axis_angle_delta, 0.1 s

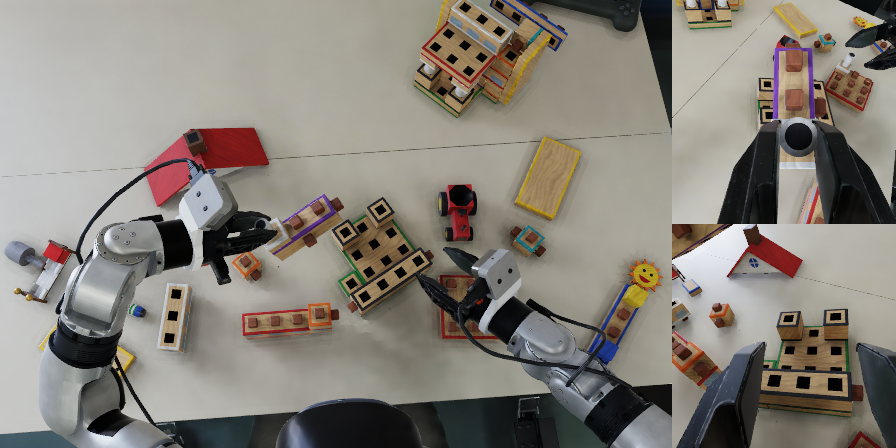R 266 -136 144, 71 63 -30, 60 -77 -20, 52. L 310 80 224, 26 -84 -48, -90 -39 19, 17. Camera 69 12 950, 31 -2 -95, -8 -100 0

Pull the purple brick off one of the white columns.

right position: -1.9 0.6 1.4; rotation: 0.55 -0.26 0.79 10.7; gripper: 5.2
left position: -3.4 -0.5 3.0; rotation: -0.84 -0.18 -0.50 13.0; gripper: 0.4
